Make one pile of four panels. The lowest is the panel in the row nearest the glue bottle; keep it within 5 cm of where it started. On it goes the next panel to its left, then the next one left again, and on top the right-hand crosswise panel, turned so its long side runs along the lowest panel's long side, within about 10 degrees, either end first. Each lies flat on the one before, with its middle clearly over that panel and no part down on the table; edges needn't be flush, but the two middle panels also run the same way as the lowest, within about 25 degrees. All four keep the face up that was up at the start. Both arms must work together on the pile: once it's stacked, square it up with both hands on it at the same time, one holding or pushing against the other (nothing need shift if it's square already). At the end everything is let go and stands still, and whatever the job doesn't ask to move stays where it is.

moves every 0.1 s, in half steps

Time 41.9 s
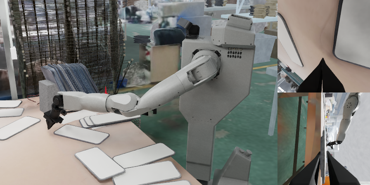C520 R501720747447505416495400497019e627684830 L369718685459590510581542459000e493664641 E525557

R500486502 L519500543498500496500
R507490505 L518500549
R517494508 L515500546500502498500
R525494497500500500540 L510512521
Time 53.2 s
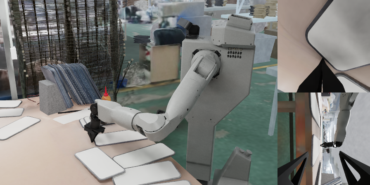C520 R529712686435500424500400500088e642704804 L439725657481598504588518457000e526667579 E525557

L528510501
L514500500
L508492497
L502474496
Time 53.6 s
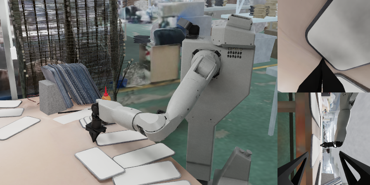C520 R529712686435500424500400500088e642704804 L441724657483599504589517457000e526667578 E525557

L495460495
L488454497
L486460498
L490468499
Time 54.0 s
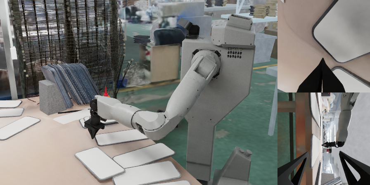C520 R529712686435500424500400500088e642704804 L439718656484599503589516457000e525665578 E525557

L494474499
L494476499
L494478499
L494478499
